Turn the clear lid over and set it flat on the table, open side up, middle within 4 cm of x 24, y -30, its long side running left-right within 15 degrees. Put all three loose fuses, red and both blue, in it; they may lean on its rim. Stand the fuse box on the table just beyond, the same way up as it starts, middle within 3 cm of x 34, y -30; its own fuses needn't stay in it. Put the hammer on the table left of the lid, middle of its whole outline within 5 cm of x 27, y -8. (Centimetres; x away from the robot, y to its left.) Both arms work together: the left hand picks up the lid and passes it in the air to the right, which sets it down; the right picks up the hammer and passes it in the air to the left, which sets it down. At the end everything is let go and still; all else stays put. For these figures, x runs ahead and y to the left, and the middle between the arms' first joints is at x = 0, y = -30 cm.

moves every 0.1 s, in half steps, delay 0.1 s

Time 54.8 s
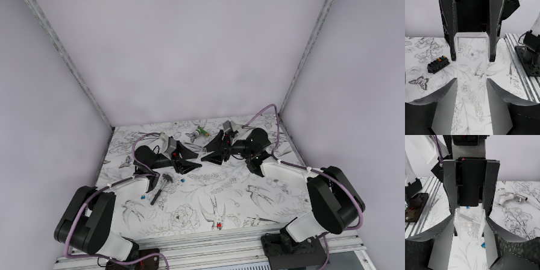C549 R497631344401487492492501600038 L497641344599489508508498400037

R500506498 L500496500500500498521
L500498496
R508490499 L500500496
R508488499 L500502496
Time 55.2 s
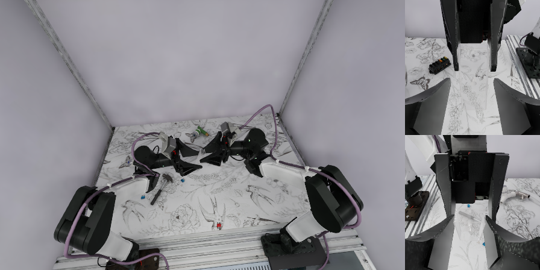C549 R496633344401489492491503600038 L497640344599488509509498400057

R506488499 L500504496
R504490496 L500504496
R504490496 L500506496
R504490496 L470510493
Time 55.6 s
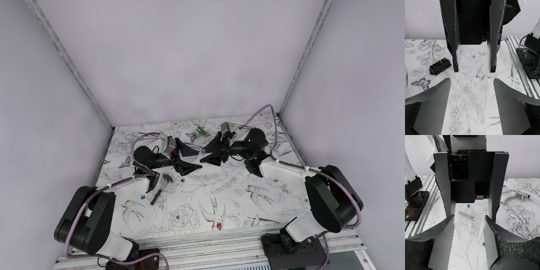C549 R496633344401489492491502600038 L497640344599487509509499400057

R504490496 L440514493
R504492496 L411530486487490509500
R504494496 L391548480472478518500
R526510498501500494490 L404560469457470526500
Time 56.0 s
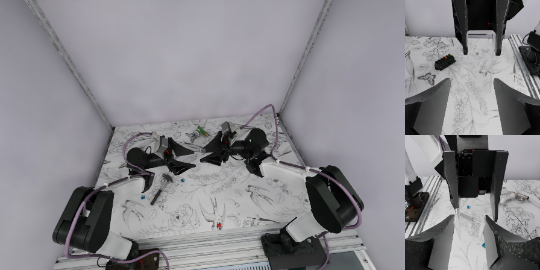C549 R496632344401487492491501600038 L486643346598490516516494401057

R546524500499500486490 L419556467453464532500
R537552495501498462490 L428576471443460535495
R515576487503496442490 L428604477430452538495
R490598477501494424490 L419614485424446539494
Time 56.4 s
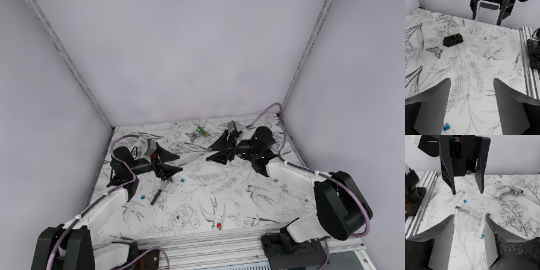C549 R503634345400496496496500600038 L475645342594505533533481408054

R480610474502492414490 L411606482428442542500
R481630470501494402490 L412594476432446542500
R487644467502496392490 L416590470434448540500
R491658467500496386490 L414584470436450540500
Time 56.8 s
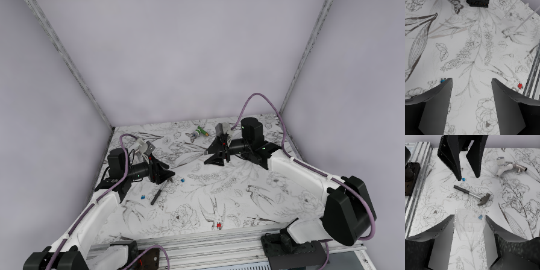C549 R498640344403524496495498600038 L463657343578535552562464431052

R503664464499496381490 L414580468438448541500
R515654467500496388490 L413574468440450541494
R523636472502498394490 L413572468440448541494
R522618478505498400490 L413572468438448539494
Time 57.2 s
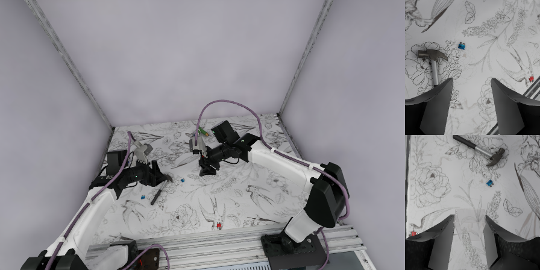C549 R494660340427568495494501600038 L451667341555562556583463459047

R518606480507498404490 L411572466438446537500
R516600479506496406490 L411568466438444537500
R518598480504498406490 L411564466440444537500
R520594480504500406490 L411560466440444537500
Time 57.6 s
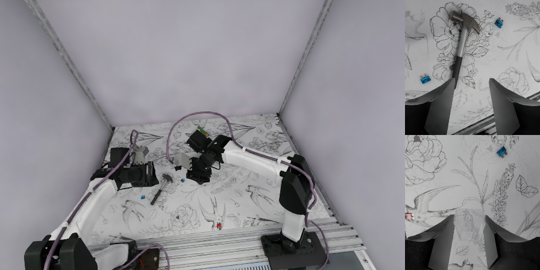C549 R492674338461592498492499600038 L439677338529584546596472491045

R522590476502502406490 L411558466440444537500
R528590474502502408490 L415564464445446535494
R533588473502502412490 L421570465449450534494
R541584474500502430490 L443576467461464527495
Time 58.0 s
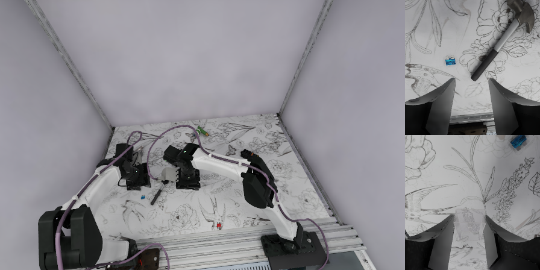C549 R488689337496600502492498600038 L428687336505596526597489521040

R542578476499502446490 L460578472474476520500
R544560480495502463490 L478564480487486511500
R531546487496500476490 L487558483493492507500
R526534484496498482490 L491540483496496504500
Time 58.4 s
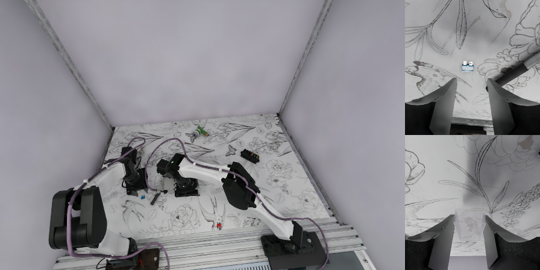C549 R490698336512599503493498600038 L424697334496599516595499531040

R524530484495498484490 L493526487
R522526484493498483490 L495514486
R520520484493498485490 L496512482494498501500
R518520484493498485490 L496512478492498501500
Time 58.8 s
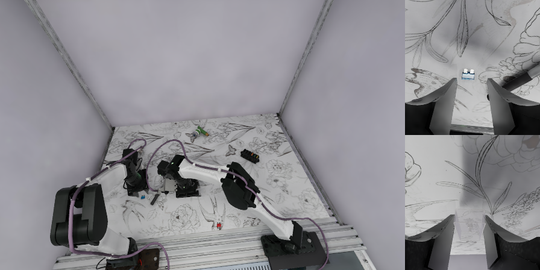C549 R491699336514599503493498600038 L423699336496598518595498531040

R518520484493498485490 L496512476492498501500
R515518485495498488490 L498510478492498501500
R513508487495498490490 L500508482494500501500
R509496491497498494490 L499502490
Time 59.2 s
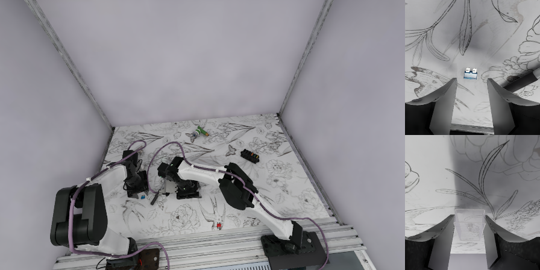C549 R492703335518598501493500600038 L423700334495599516595500532040

R507490495 L501500492
R502492498 L500500496
R498494500 L500500496
R496496502 L502500496
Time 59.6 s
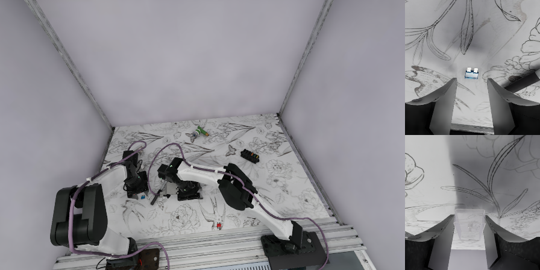C549 R494702334521598500493501600038 L423700333495599515595500532040

R496498502 L502500496
R496498502
hold
hold
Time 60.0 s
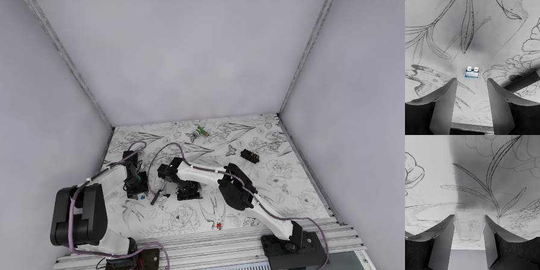C549 R493702334520598500493501600038 L423700333495599515595500532040

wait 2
L500508502500508500500
L500518504500516500500
L500522504500520498500
L499524508502522498500
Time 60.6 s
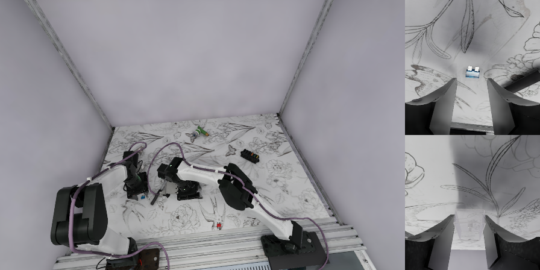C549 R493702334520598500493501600037 L422702331495599512596501529040

L501514514506518499500
L502506518508512499500
R500510500 L502504518508508499500
R500518500 L502504518508506497500
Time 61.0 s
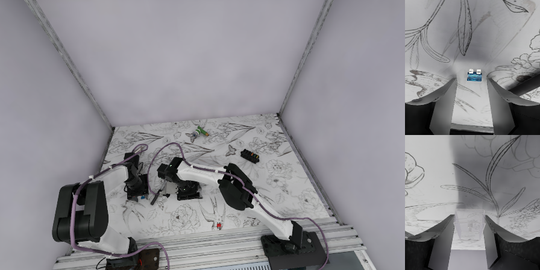C549 R493702334520598500493501600037 L422703331495599512597502524039

R500518500 L502504518508506497500
R500518500 L502504518506504497500
R502518498500500500518 L503504516506504499461
R504516498500500498518 L503504516506502499461
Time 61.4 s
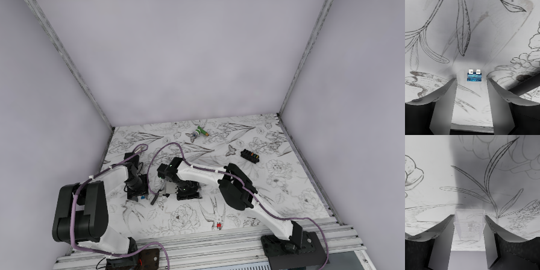C549 R492702334519598501493500600039 L423704332497599513598500522026

R504516498500500498515 L499504512506500501474
R504516498 L497504510504500502484
R504514498 L497504508504500502484
R504510498 L497504510504500502484
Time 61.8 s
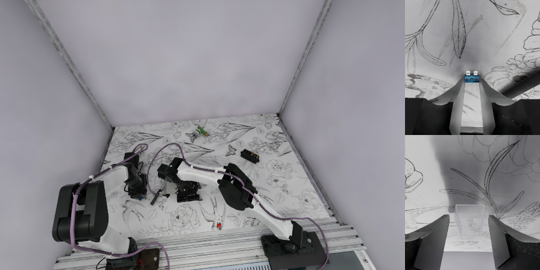C549 R493703334519598501493501600054 L423704332498599513598499521017

R502506500 L495504508
L497504508
L497504508
R500468500 L497504508
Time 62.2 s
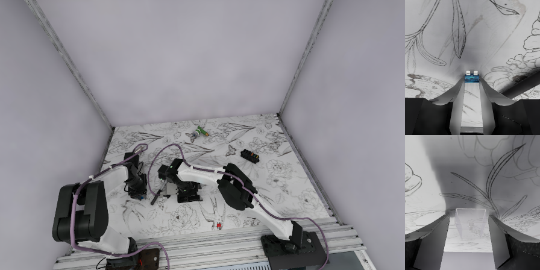C549 R493704334519598501493501600054 L423704332498599513598499521017

R500438500 L495504508
R521402516500506502500 L495474510
R539374532501510506500 L497446508
R585396558501522510500 L519410510
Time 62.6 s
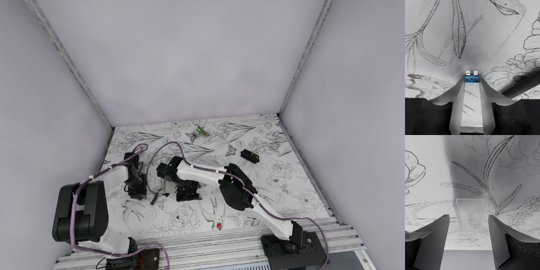C549 R493699334520598501493501600054 L423703332498599513598499521017

R617406585505532516500 L543376510504502502490
R637424605508538525500 L590388504502504502490
R628444616511538531500 L629420490498506500490
R614462615513534533506 L651458473492502499490
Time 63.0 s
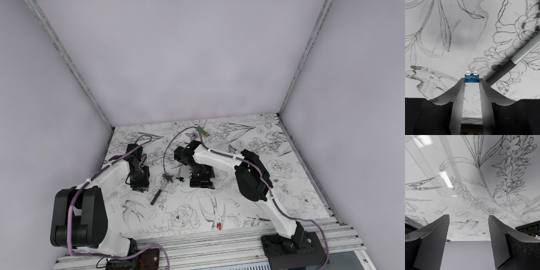C549 R515690348517599498513500599054 L434691338498598520599499514017

R603472610513530533506 L651476469490498501490
R601474607513530533506 L646478481492492503490
R603470608515530533500 L645478491494490503490
R607466610515530533500 L643478495496490504490
